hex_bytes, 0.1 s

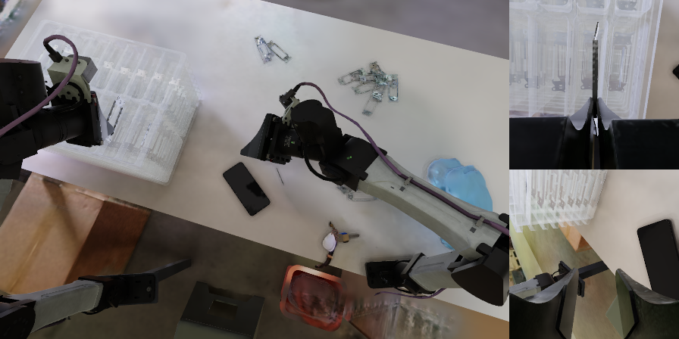R -7 580 199, -76 55 35, 62 78 11, 41. L -321 507 229, 12 78 61, 98 1 -19, 4. Camera 788, 0 97 26, 100 0 0

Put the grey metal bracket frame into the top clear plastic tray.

7CD8CC83E6D67737499907B87E78527FB7F3800FFF
